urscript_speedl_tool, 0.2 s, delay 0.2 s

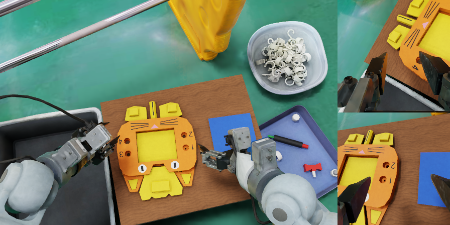R 112 928 271, -36 73 59, 93 21 31, 79. L -142 921 299, 39 70 60, 64 26 -73, 41. Camera 1193, 0 94 35, 100 0 0

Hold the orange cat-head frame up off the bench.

speedl(in_tool([-0.010, -0.038, 0.035, -0.29, -0.19, 0.04]), a=5) # right
rq_move(60) # right
speedl(in_tool([0.011, -0.090, 0.112, -1.07, -0.15, 0.51]), a=5) # left
rq_move(156) # left
